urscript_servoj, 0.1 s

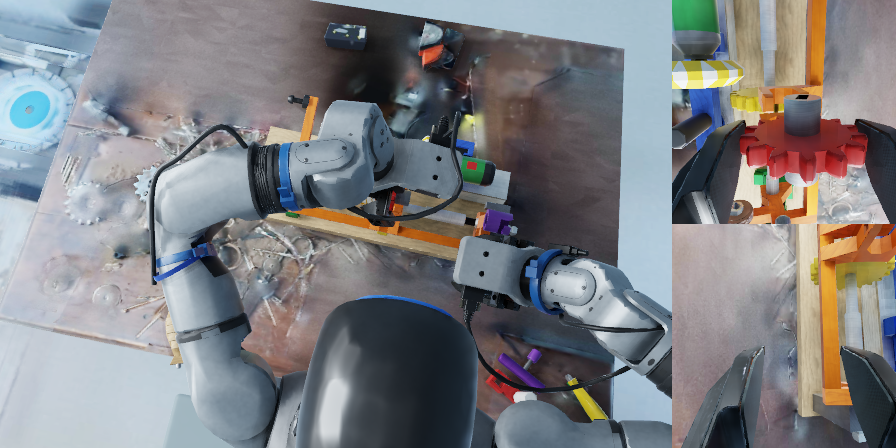R joints -76 -96 63 -47 64 29 29, 209 -74 140, 23 61 -76, 96 -4 26, 43. L joints -112 49 -72 -9 -39 73 -71, 265 24 180, 5 -30 -95, -100 4 -6, 60. Camera -1 41 859, 31 6 -95, 19 -98 0
servoj([-1.3241, -1.6824, 1.0933, -0.8273, 1.1145, 0.5026, 0.5081]) # right
rq_move(121) # right
servoj([-1.9573, 0.8544, -1.2542, -0.1648, -0.6878, 1.2673, -1.2438]) # left
rq_move(66) # left

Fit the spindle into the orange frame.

rq_move(122) # right
servoj([-1.9456, 0.8612, -1.2527, -0.1697, -0.6840, 1.2606, -1.2381]) # left
rq_move(110) # left
